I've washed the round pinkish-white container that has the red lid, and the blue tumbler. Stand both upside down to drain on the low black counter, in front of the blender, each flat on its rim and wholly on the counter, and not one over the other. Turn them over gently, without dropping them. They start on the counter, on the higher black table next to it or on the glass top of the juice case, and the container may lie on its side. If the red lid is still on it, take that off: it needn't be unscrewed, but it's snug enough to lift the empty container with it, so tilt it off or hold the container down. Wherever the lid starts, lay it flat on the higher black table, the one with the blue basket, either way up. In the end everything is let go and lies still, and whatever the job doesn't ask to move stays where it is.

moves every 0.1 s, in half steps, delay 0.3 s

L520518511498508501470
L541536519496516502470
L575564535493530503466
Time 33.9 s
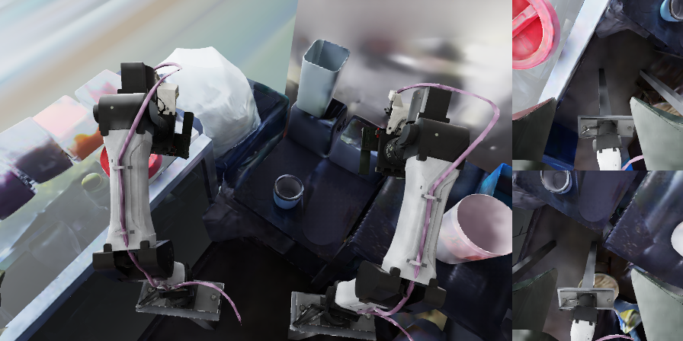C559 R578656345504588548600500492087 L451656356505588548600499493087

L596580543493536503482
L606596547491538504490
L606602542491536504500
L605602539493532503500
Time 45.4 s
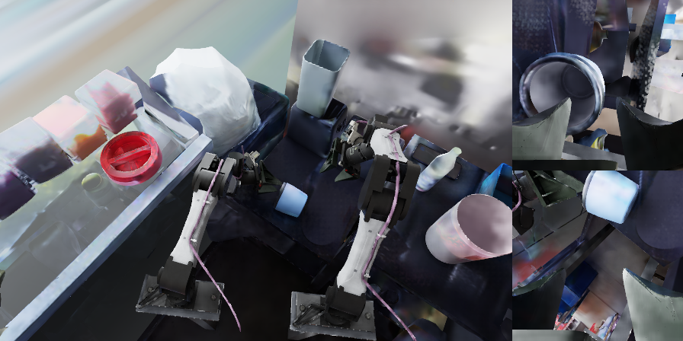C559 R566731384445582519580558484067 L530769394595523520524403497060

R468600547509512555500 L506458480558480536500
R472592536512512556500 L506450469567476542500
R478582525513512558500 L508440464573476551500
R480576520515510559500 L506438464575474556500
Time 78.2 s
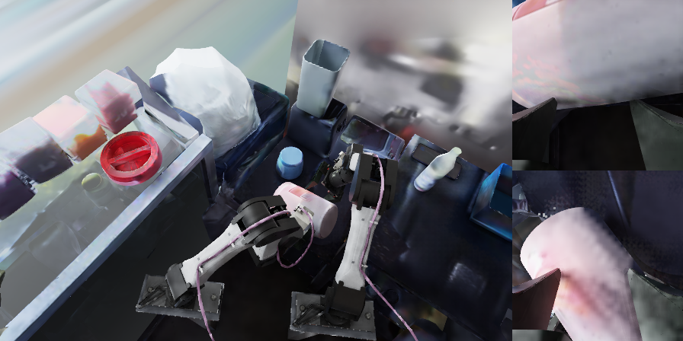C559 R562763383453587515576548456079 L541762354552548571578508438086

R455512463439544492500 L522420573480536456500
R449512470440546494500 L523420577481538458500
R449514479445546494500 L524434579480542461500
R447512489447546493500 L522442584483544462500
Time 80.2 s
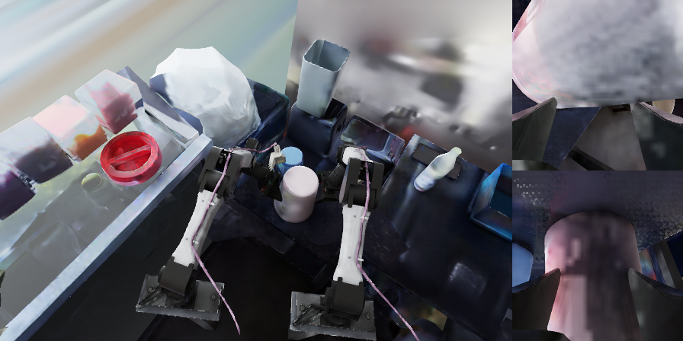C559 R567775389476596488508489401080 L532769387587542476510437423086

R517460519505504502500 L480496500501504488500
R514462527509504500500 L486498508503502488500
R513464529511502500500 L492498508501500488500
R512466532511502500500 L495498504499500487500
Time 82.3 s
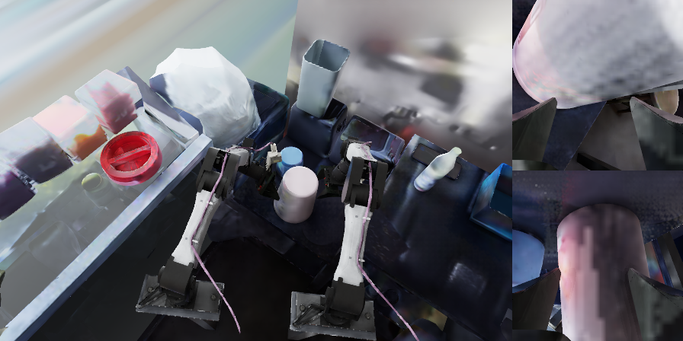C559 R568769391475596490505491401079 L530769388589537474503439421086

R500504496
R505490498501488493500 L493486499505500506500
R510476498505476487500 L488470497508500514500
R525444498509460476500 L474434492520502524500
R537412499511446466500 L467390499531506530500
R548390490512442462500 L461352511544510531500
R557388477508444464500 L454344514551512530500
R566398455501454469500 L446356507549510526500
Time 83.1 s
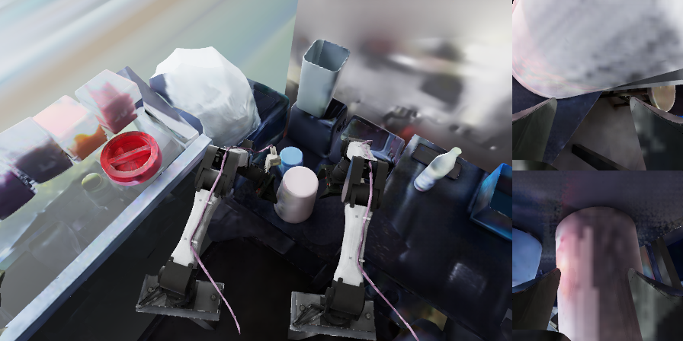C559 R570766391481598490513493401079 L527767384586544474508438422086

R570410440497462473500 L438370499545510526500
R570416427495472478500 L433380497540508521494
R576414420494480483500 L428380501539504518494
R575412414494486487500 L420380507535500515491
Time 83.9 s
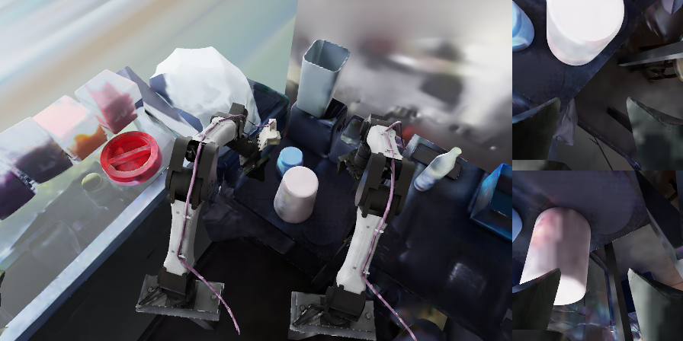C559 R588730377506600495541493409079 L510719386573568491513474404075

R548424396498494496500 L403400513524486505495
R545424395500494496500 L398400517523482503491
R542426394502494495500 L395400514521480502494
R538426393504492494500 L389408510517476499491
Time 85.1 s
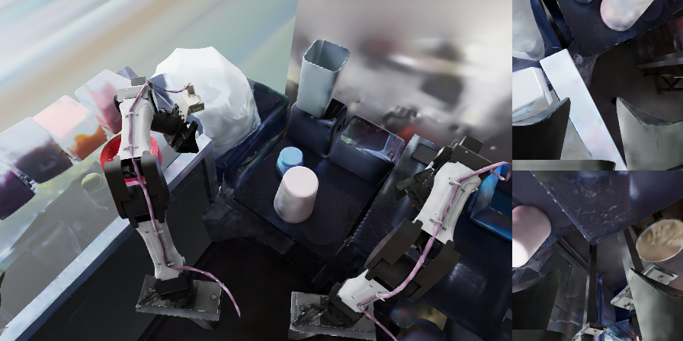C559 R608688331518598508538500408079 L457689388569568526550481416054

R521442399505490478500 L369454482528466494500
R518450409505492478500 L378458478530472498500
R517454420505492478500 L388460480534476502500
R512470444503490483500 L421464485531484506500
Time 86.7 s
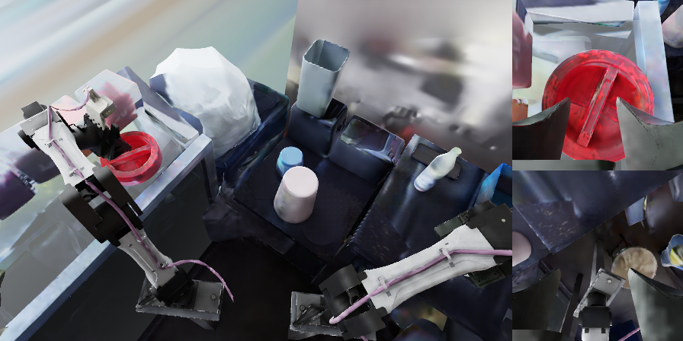C559 R616666299545587519539499408079 L411680382554553565579496439054

hold
hold
hold
hold
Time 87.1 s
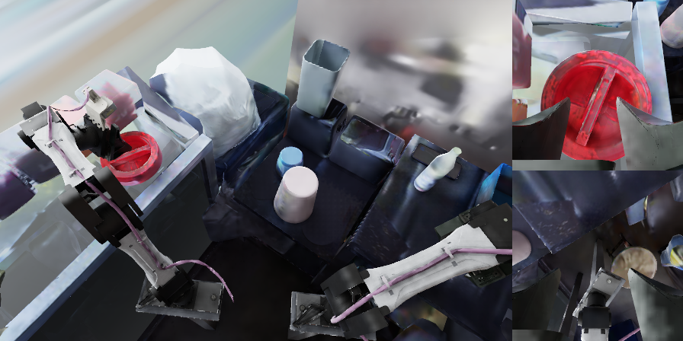C559 R616666299545587519540500408079 L412679382554553565579495438054

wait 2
L502514504
L505528506
L509548511
L515556513
L514552507
L518546505
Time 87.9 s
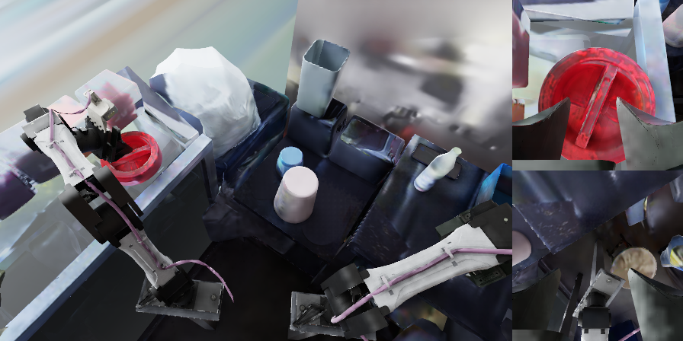C559 R616666299545587519540500408079 L411684382554553566579496439054

L516532506
L513524505
L511510506
L510506507
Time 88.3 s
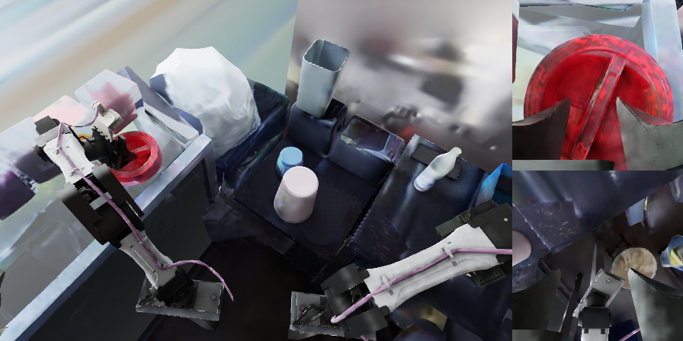C559 R616666299545587519540500408079 L412693383554553566579495439054

L510506507
L510506507
L510504507
L510504507
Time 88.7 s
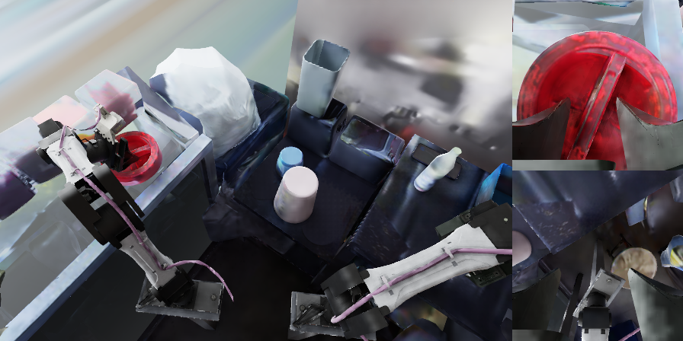C559 R616666299545587519539500408079 L412694383554552566579496439054

L508504503
L505504502
L502504499
L500504500
L499504498
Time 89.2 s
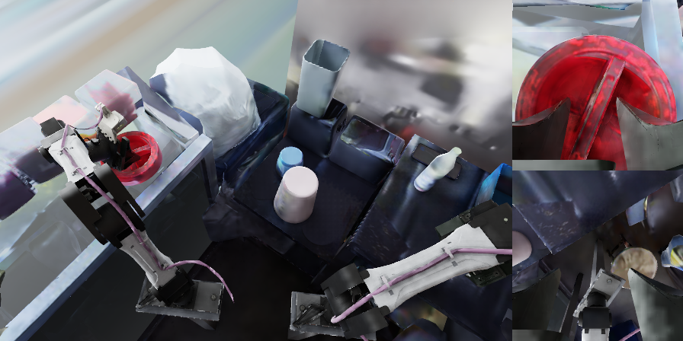C559 R616666299545587519539500408079 L413694383554552566579496439054

L499504498
L499504498
L499504498
L499504498
L499504498
L499504498
L499504498
L499504498500498500460
L499504498500498500460
L501504497497498499464
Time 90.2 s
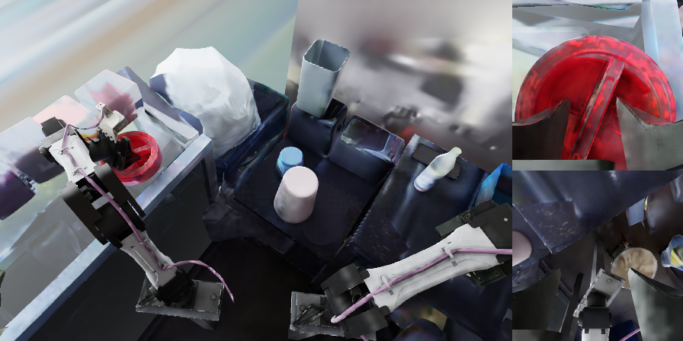C559 R616666299545587519539500408079 L413694384554553566579496439054

L498502501499500498484
L498502501499500498487
L498502501499500498487
L497502503500500500487
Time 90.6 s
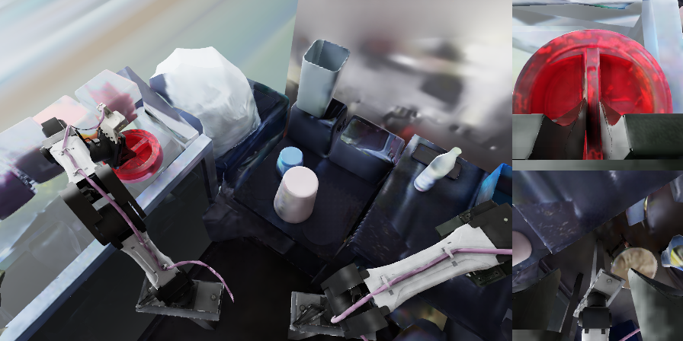C559 R616666299545587519539500408079 L413694383553553566579496439013

L497482503
L498462501
L528440509499506503490
L557424520502512505490
L602426533505522511490
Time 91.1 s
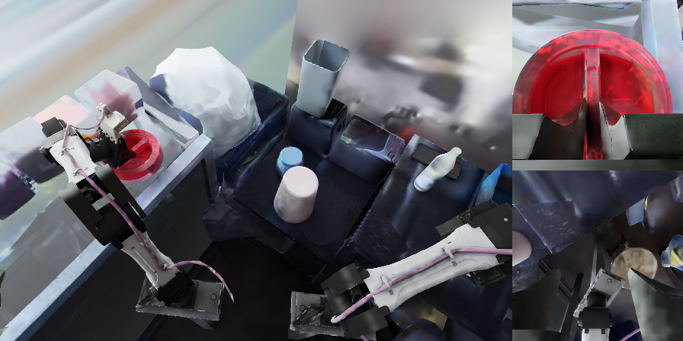C559 R616666299545587519539500408079 L414694383554554565579495439013

L630430536506526513490
L645432532506526513490
L647438526506524513490
L645452516504522509490
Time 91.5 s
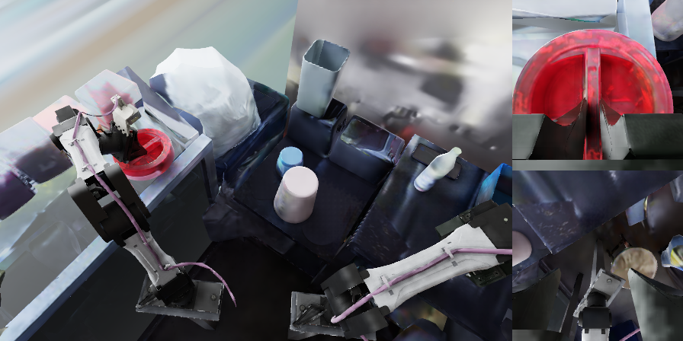C559 R616666299545587519539500408079 L429690385559560554572489432013

L646466507501520506490
L645478497498518505490
L647484491498516505490
L647488485500514504490
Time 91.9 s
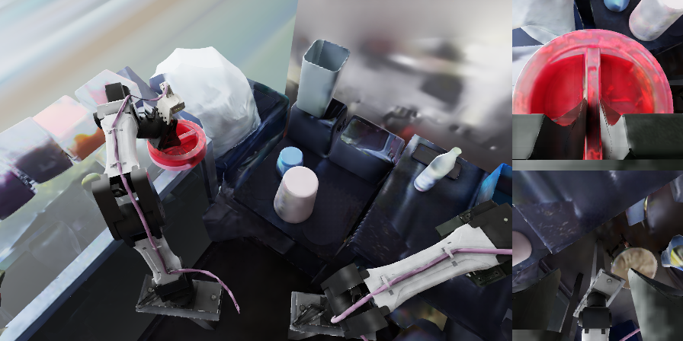C559 R616666299545587519539500408079 L452686389563564544562493422013

L645488481499512503490
L642492474498510501490
L641494472500508500490
L641498468500506500490
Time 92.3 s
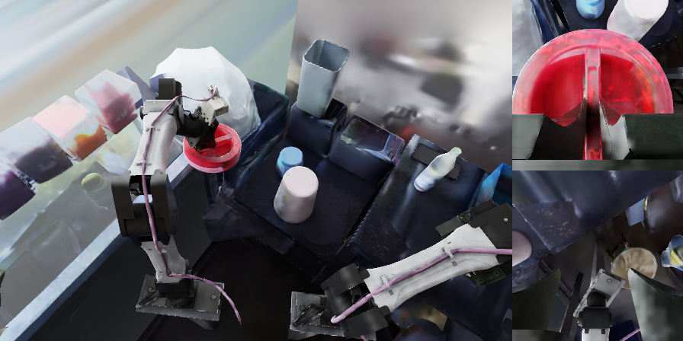C559 R616666299545587519539500408079 L481689387565569531550491414013

L639498464499506498490
L637500463499504498490
L635508464498504496490
L636520461498502496490
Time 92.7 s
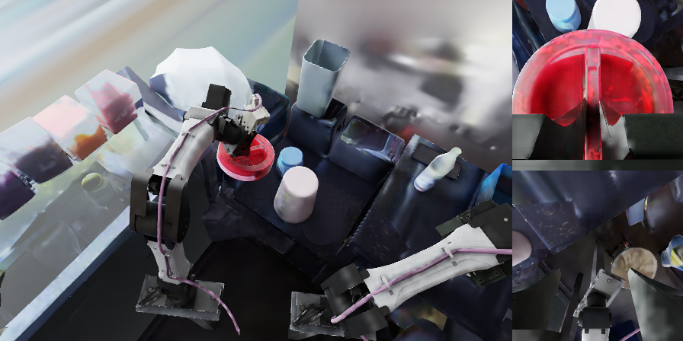C559 R616666299545587519539500408079 L507693382566572524543491410013

L636532457497502497490
L634534451495502498490
L633530454496500495490
L634524456499500494490
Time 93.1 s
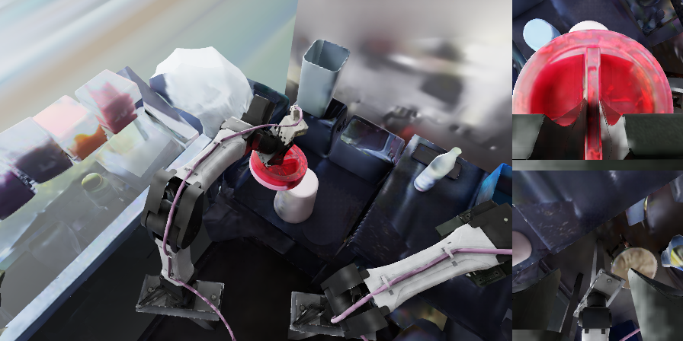C559 R616666299545587519539500408079 L531695375568571521537492408013

L637516459501500493490
L641508459504500489490
L648496463509498485490
L648492463510498483490
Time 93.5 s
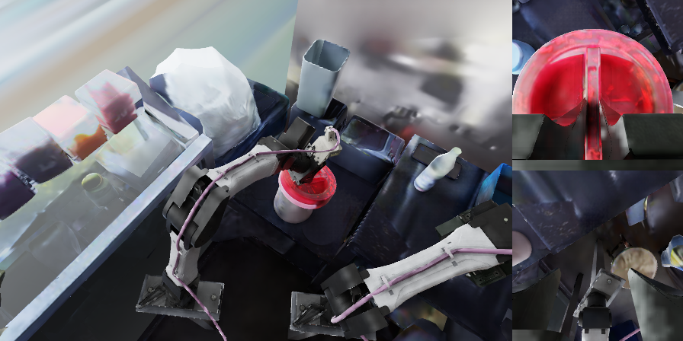C559 R616666299545587519539500408079 L553705363567572515533489406013

L649492460510498483490
L649496460510498483490
L648498458512498482490
L648500458513498481490
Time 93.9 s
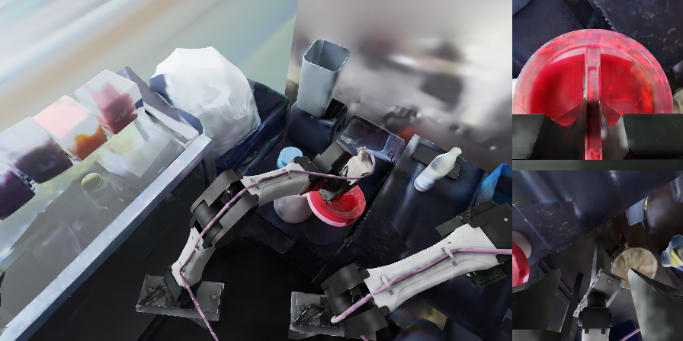C559 R616666299545587519539500408079 L576711354570569515530490405013

L647500456515498480490
L647500456516498477490
L647500456516498477490
L623506467514496478490
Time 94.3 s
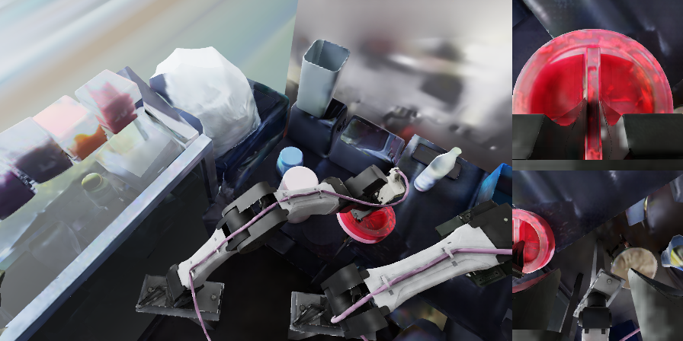C559 R616666299545587519539500408079 L599718343574565516527492404013

L599510478512496482490
L560514497509496485490
L536510512507496486490
L523500516506496489490
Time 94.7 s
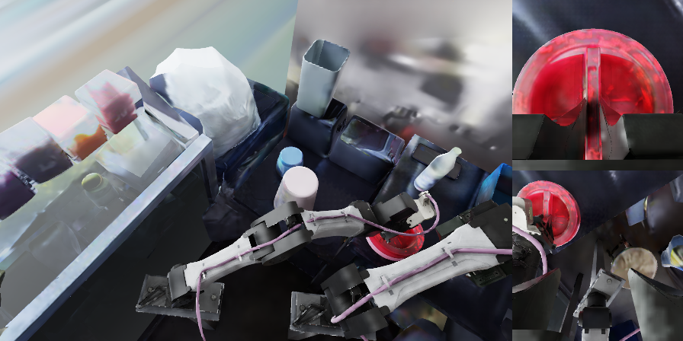C559 R616666299545587519539500408079 L619726333578560518525496403013

L515506513505496491490
L512504512504498494490
L509504509
L505502506
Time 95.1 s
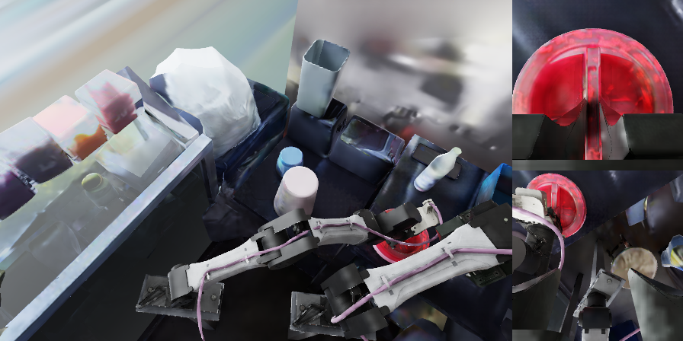C559 R616666299545587519539500408079 L622729333580556520526497404013

L505504506
L505502506
L505502506
L502502505
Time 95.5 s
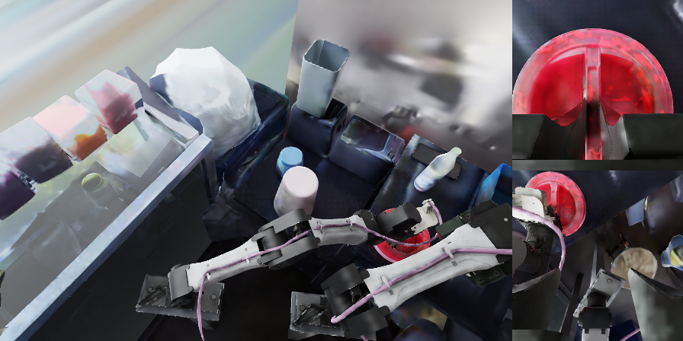C559 R616666299545587519539500408079 L623729334581555521527497404013

L502502504
L502502504
hold
hold
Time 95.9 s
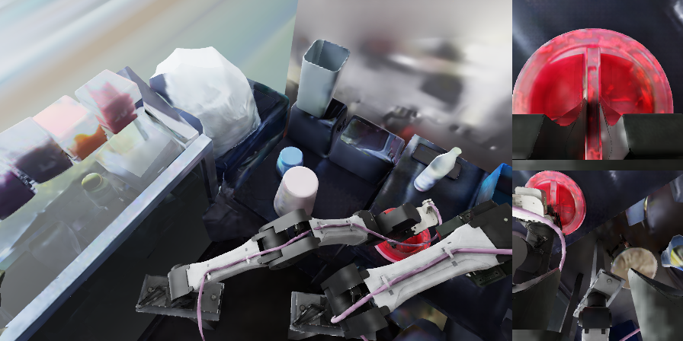C559 R616666299545587519539500408079 L623729334581554522527498404013

hold
hold
L500500500500500500507
hold
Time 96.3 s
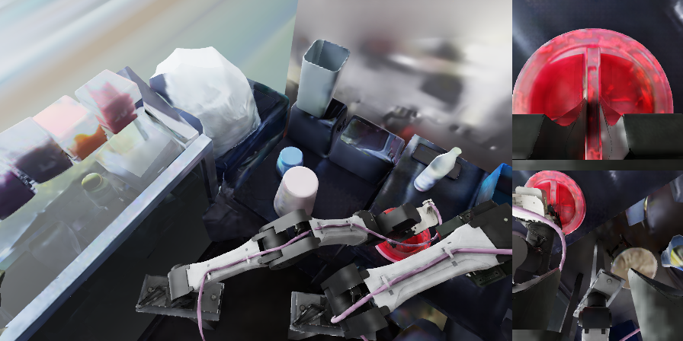C559 R616666299545587519539500408079 L623729334581554522527498404013

L500500500500500500514
L500498500500500500514
L503470501500500496514
L505444502502500490506
L507412501502500486500
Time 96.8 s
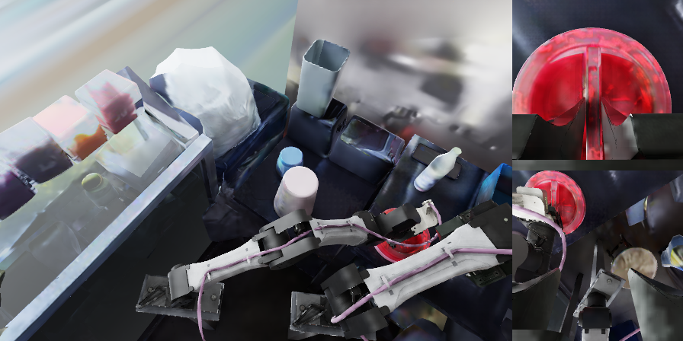C559 R616666299545587519539500408079 L623730334581554521527498404026

L510380502504500481500
L497342497505500478500
L482308493505500478500
L467308490506500480500
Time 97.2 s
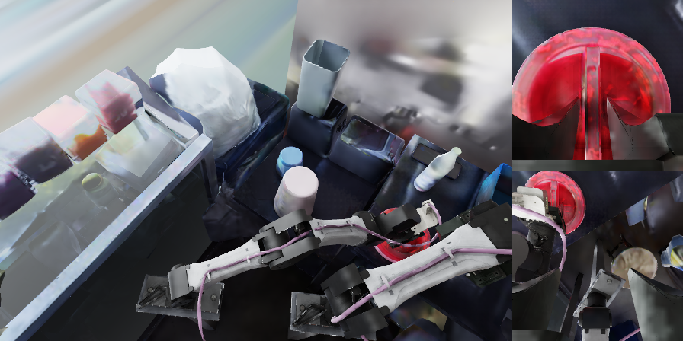C559 R616666299545587519539500408079 L623730334581554521527498404031

L459330487503500483500
L467388490502500490500
L477436493
L485464496
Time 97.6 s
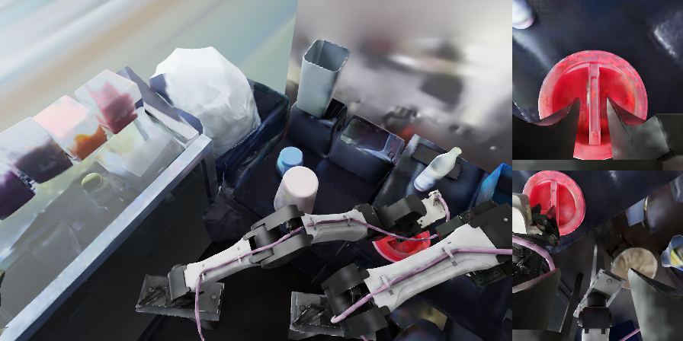C559 R616666299545587519539500408079 L621711334585548522527498404031

L485468496
L488462497
L489462496
L492458497501500493500
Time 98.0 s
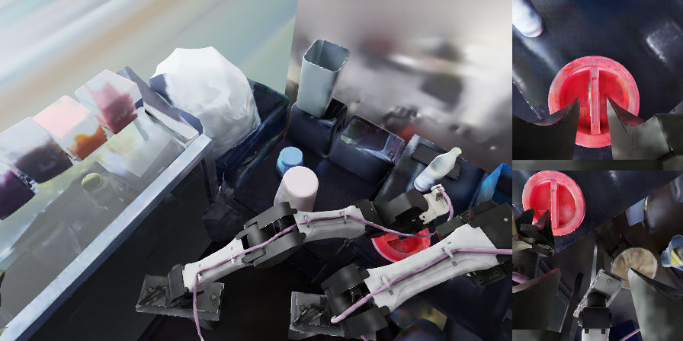C559 R616666299545587519539500408079 L619704333585547523527498404031

L497458497501500493500
L499470498501500493500
L500488500
L500506500
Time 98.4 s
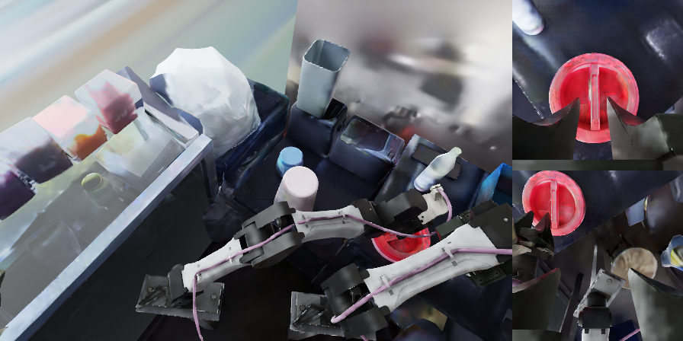C559 R616666299545587519539500408079 L618703333585547523527498404031

L500512500
L501508502
L501506502
L500508500
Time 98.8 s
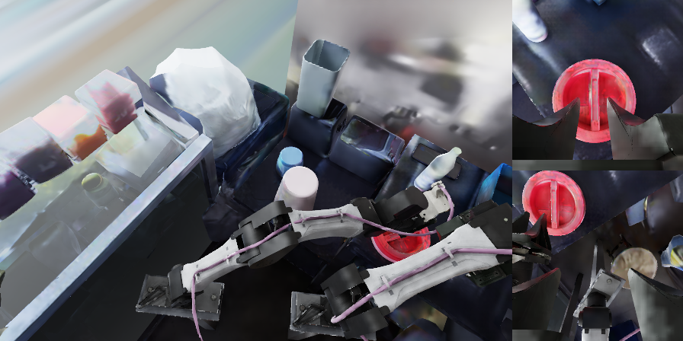C559 R616666299545587519539500408079 L618699333587544523527498404031

L502508499
L500506500
L500506500
L500506500
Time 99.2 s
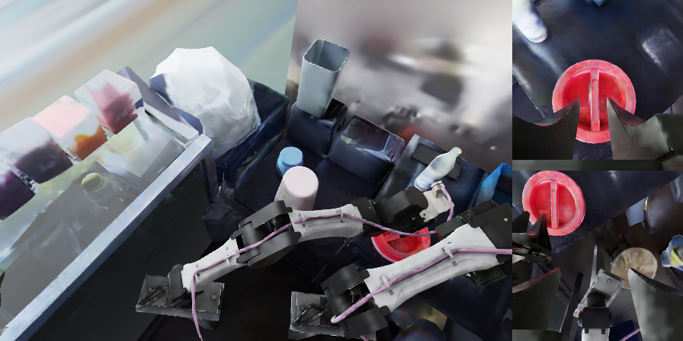C559 R616666299545587519539500408079 L618699333587544523527498404031

L500506500
L500506500
L500504500
L500506500
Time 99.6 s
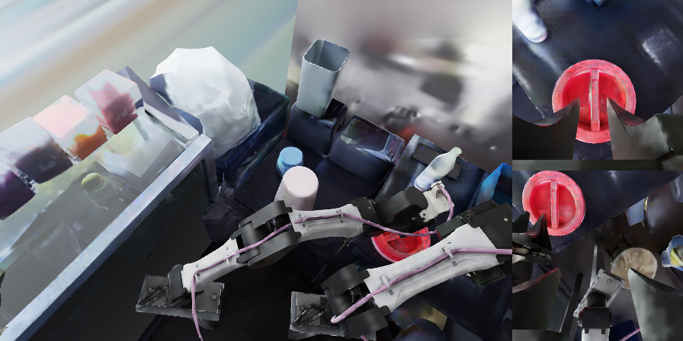C559 R616666299545587519539500408079 L618699333587544523527498404031

L500504500
L500506500
L500504500
L500504500
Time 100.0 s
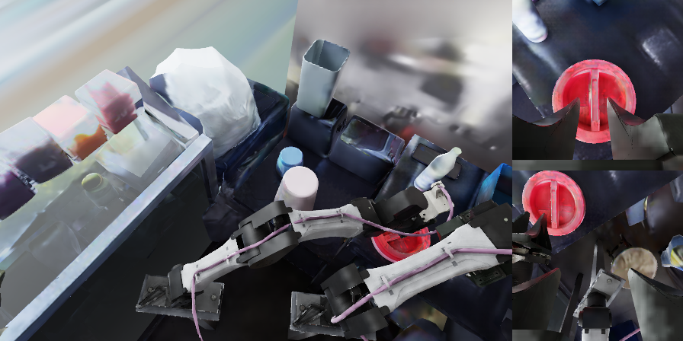C559 R616666299545587519539500408079 L618699333587544523527498404031

L500504500
L500504500
L500504500
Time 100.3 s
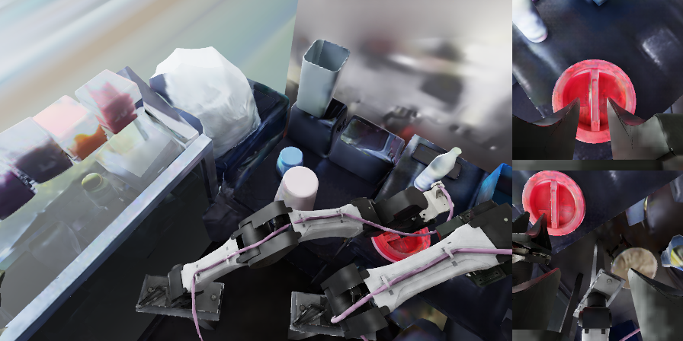C559 R616666299545587519539500408079 L618699333587544523527498404031

done
